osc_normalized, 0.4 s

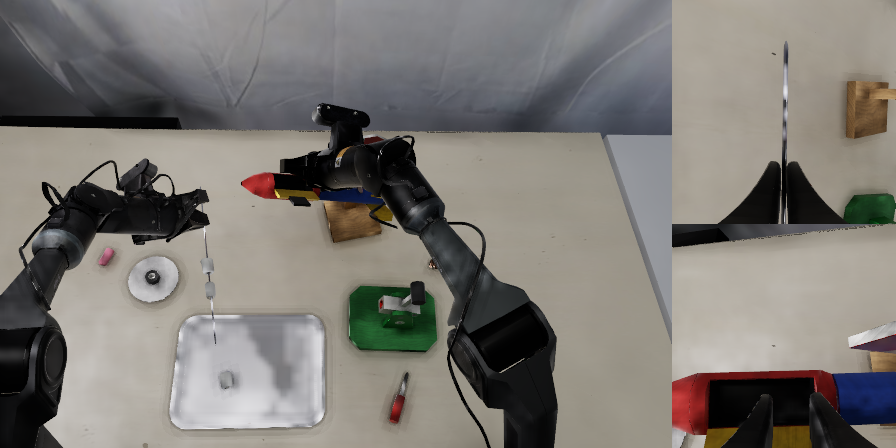R 480 -6 222, 47 41 -78, 17 -91 -38, 19. L 436 190 139, 37 -54 -76, 15 -77 62, 1. Camera -4 -3 926, 48 -5 -88, -2 -100 4

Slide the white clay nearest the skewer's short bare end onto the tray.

[0.014, 0.000, -0.018, 0.000, 0.000, 0.000, 0.64, 0.000, 0.000, 0.000, 0.000, 0.000, 0.000, 1.00]
